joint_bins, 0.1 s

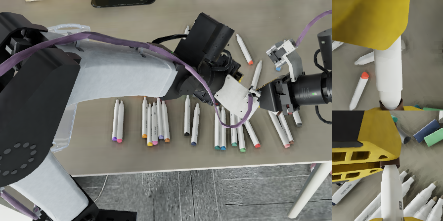R joints 33 89 42 3 -30 7, 279 -32 102, 26 76 -60, 70 -58 -43, 11. L joints -40 94 51 -3 10 90, 309 17 100, 42 -58 -70, -54 46 -70, 11. Camera -79 110 606, 52 8 -85, 8 -100 -4

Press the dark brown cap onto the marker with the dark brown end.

128 128 128 129 129 129 0 125 128 128 128 125 126 0
